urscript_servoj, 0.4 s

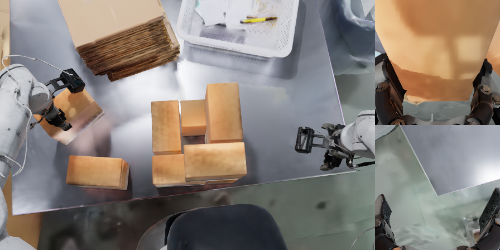R joints -93 30 79 -116 -12 -39 43, 312 -398 191, 4 9 -100, 94 -35 0, 120. L joints -26 -47 40 -65 -9 -41 -65, 508 376 211, 0 0 -100, -83 -56 0, 89. Camera 189 28 1261, 22 -3 -97, -13 -99 0
servoj([-1.6195, 0.5214, 1.3837, -2.0176, -0.2098, -0.6737, 0.7533]) # right
rq_move(1) # right
servoj([-0.4566, -0.8256, 0.6895, -1.1339, -0.1556, -0.7158, -1.1319]) # left
rq_move(67) # left

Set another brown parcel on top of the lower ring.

rq_move(0) # right
servoj([-0.4950, -0.8518, 0.6733, -1.1683, -0.1883, -0.7106, -1.1743]) # left
rq_move(116) # left
